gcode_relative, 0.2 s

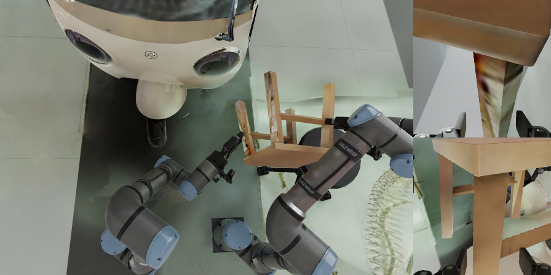R 361 -539 717, 40 55 -74, 2 80 61, 61. L 373 -253 538, 69 -72 9, -1 -13 -99, 59. Camera 7 6 1596, 32 -11 -94, -3 -99 10

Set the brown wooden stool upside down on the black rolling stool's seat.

T1 G91 G1 X-12.7 Y-19.4 Z17.6 A-0.9 B-6.2 C0.5 S47.1
T2 G91 G1 X11.2 Y-21.2 Z19.8 A-0.5 B-7.4 C-0.8 S47.4
